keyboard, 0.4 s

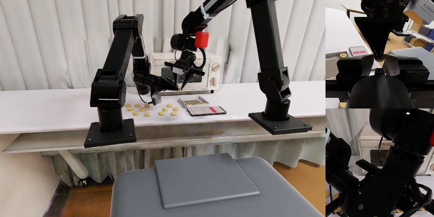R 70 234 765, -25 95 -16, 90 17 -39, 23. L 60 241 764, 90 17 -39, -35 -24 -91, 25. Camera 352, 0 40 92, 100 0 0

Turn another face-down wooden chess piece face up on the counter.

R> x19 L> x4
